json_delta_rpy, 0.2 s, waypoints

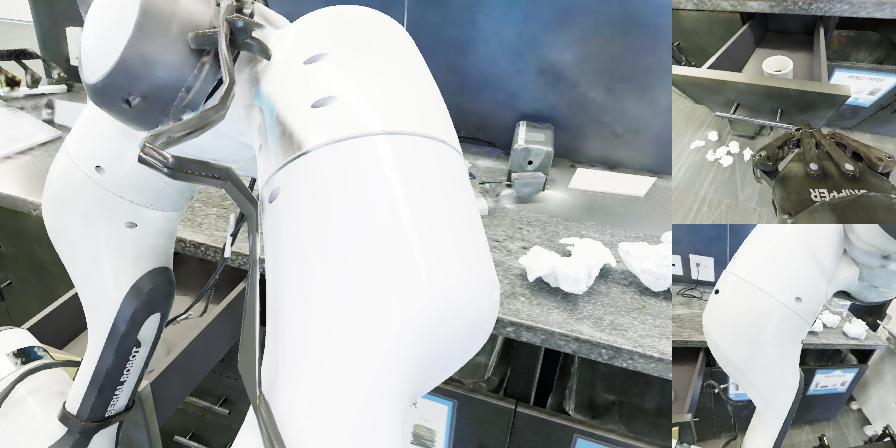R 265 538 -92, 75 16 -64, 20 -98 -1, 3. Camera -143 -21 571, 78 38 -49, 43 -90 0

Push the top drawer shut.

{"arm": {"position": {"x": -0.6, "y": -1.0, "z": 1.4}, "rotation": {"roll": -0.3, "pitch": -0.4, "yaw": 0.1}, "grip": 0.02}}
